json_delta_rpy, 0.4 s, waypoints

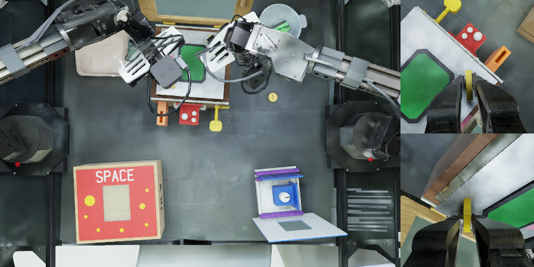R 233 -42 175, 30 28 -91, -65 76 2, 8. L 133 66 183, -40 -34 -85, -65 76 -1, 8. Camera -10 6 886, 3 -2 -100, -1 -100 2

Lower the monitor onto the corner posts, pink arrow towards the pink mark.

{"right": {"position": {"x": 4.0, "y": 0.3, "z": -7.2}, "rotation": {"roll": -0.5, "pitch": -0.4, "yaw": 0.0}, "grip": 0.00}, "left": {"position": {"x": 2.2, "y": -2.1, "z": -9.2}, "rotation": {"roll": 0.0, "pitch": 0.6, "yaw": 0.5}, "grip": 0.00}}
